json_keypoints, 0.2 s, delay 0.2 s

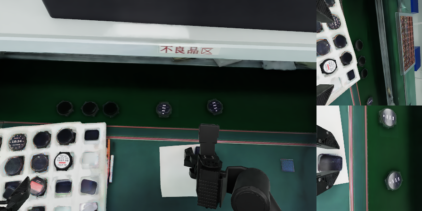R 363 -151 24, 49 -1 -87, -2 -100 0, 44. L 266 331 198, 78 -22 -59, -25 -97 3, 108. Camera 167 -27 878, 38 1 -93, 4 -100 0
{"right": {"points": [304.0, -149.5, 128.7, 363.6, -118.9, 24.1, 362.6, -182.9, 24.4]}, "left": {"points": [172.6, 357.3, 268.1, 250.0, 269.0, 199.5, 282.4, 392.7, 196.1]}}

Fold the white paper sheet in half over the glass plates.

{"right": {"points": [285.5, -71.4, 149.2, 351.4, -46.4, 48.7, 350.7, -98.7, 48.8]}}
